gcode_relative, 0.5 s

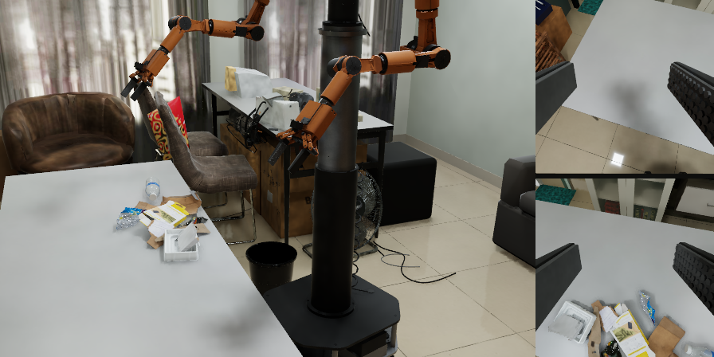R 611 -378 500, 71 1 -71, -2 -100 -3, 72. L 536 371 443, 71 0 -71, 2 -100 2, 72. Base. Camera 1363 1449 910, -55 -76 -34, -81 59 0

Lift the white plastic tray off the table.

T1 G91 G1 X-3.8 Y9.3 Z-21.3 A0.4 B2.4 C-1.8 S72.2
T2 G91 G1 X-1.1 Y-23.7 Z-11.7 A-4.0 B0.4 C1.6 S72.0
